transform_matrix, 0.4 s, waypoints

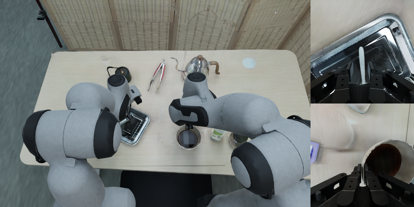R 371 -94 95, -22 -1 -97, -97 -1 22, 5. L 445 215 50, -1 0 -100, -83 -56 1, 30. Camera -32 53 1140, 45 1 -89, 2 -100 0
right matrix: 0.010 -0.975 -0.224 0.371 -1.000 -0.008 -0.010 -0.094 0.008 0.224 -0.975 0.095; gripper: 0.005
left matrix: 0.560 -0.828 -0.011 0.445 -0.828 -0.560 0.000 0.215 -0.006 0.009 -1.000 0.050; gripper: 0.030

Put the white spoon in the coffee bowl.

right matrix: 0.011 -0.977 -0.213 0.371 -1.000 -0.010 -0.008 -0.094 0.005 0.213 -0.977 0.095; gripper: 0.000
left matrix: 0.613 -0.790 -0.007 0.442 -0.790 -0.613 -0.001 0.212 -0.004 0.006 -1.000 0.026; gripper: 0.022
